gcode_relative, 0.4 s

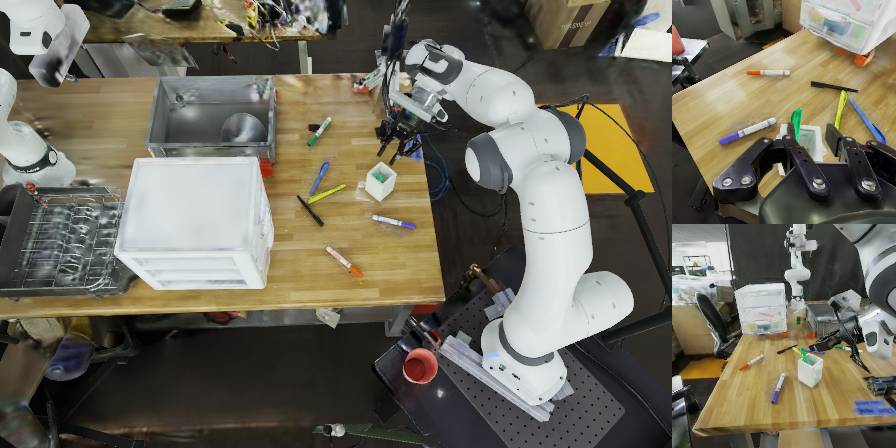R 602 -94 154, -16 78 -60, 98 17 -4, 42. Camera 114 499 1229, 34 -28 -90, -62 -78 1

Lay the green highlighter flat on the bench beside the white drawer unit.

G91 G1 X-7.0 Y11.4 Z-4.7 A-1.6 B-0.9 C0.5 S42.4
